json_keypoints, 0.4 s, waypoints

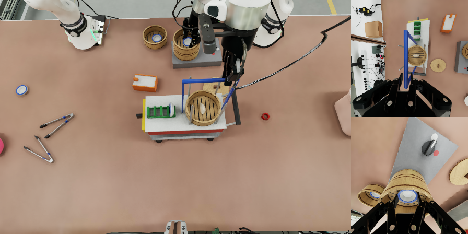R 105 74 120, 17 -30 -94, 86 51 0, 60. L 520 171 429, 25 1 -97, -97 -4 -25, 27. Camera 829 27 933, -35 -2 -94, 0 100 -2
{"right": {"points": [84.6, 110.0, 232.1, 71.2, 53.5, 119.7, 139.8, 94.2, 119.4]}, "left": {"points": [489.7, 170.4, 545.2, 497.3, 170.3, 423.2, 542.9, 172.2, 435.1]}}

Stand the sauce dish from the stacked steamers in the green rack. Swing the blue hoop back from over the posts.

{"right": {"points": [85.5, 108.1, 232.6, 88.6, 63.1, 119.6, 123.2, 83.5, 119.6]}, "left": {"points": [493.8, 170.3, 545.3, 514.1, 170.6, 426.6, 533.7, 171.4, 431.7]}}
